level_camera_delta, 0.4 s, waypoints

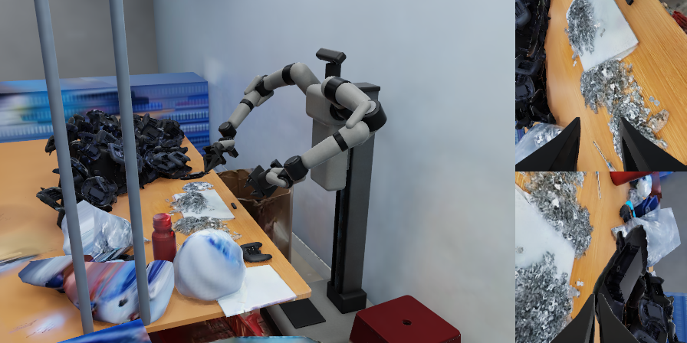R -204 674 1863, -30 46 -84, -44 -85 -31, 3. L -29 649 1594, -57 58 58, 64 76 -12, 32. Camera 832, 0 34 94, 100 0 0

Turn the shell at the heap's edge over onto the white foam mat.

R559474477486459501498 L488473546516528534501
